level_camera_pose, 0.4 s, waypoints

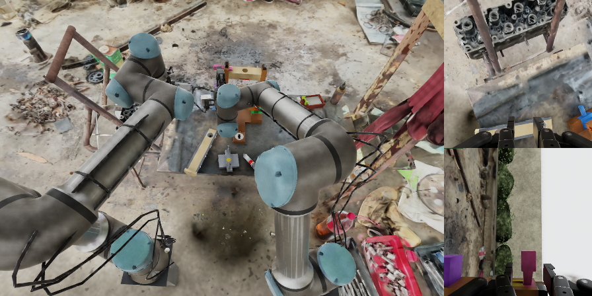R 5 729 851, -11 1 99, -1 -100 0, 41. L -190 710 637, 2 98 20, 44 -19 88, 27. Camera 1015, 2 84 54, 100 -2 0
R501682463489501599499400500041 L453677409502598520544481588027

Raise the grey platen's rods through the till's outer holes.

R501682462489500599500400500040 L453677409502598520544481588026
